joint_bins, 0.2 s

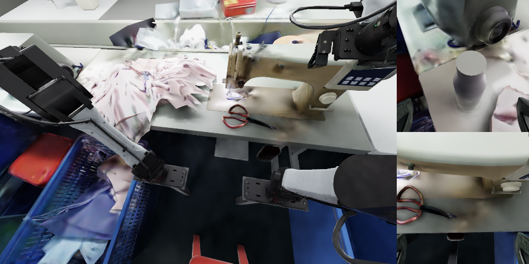R joints -13 77 99 -84 -5 -12, 273 -256 311, 48 -2 -88, 0 -100 2, 98. L joints 63 117 91 -6 0 0, 267 740 172, 39 76 -53, 89 -45 0, 98. Camera -87 2 556, 46 15 -87, 17 -98 -7

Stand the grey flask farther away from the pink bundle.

128 128 128 128 128 128 255 128 128 128 129 128 128 255
